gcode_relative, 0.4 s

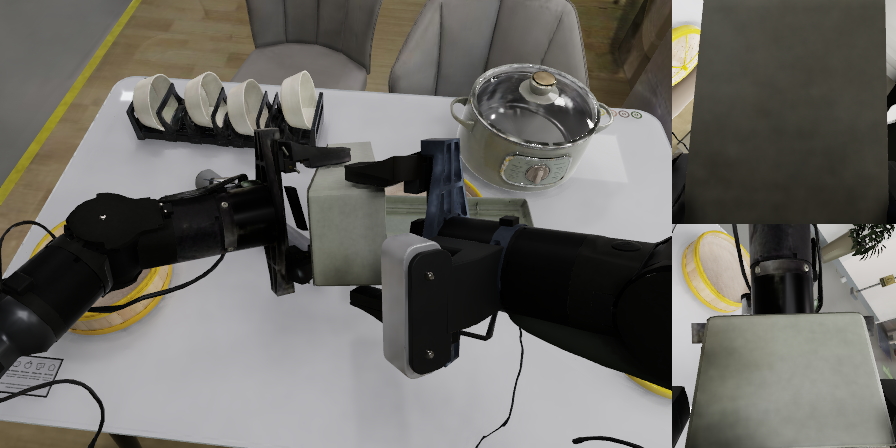R 236 -15 410, 44 77 -47, 63 12 77, 89. L 318 13 348, 43 -87 -23, 61 10 78, 78. Camera 13 -6 734, 59 4 -81, 7 -100 0

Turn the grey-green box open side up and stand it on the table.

T1 G91 G1 X0.3 Y0.7 Z-1.0 A0.0 B0.1 C-0.1 S89.3
T2 G91 G1 X0.0 Y0.0 Z0.0 A0.0 B0.0 C0.0 S37.6
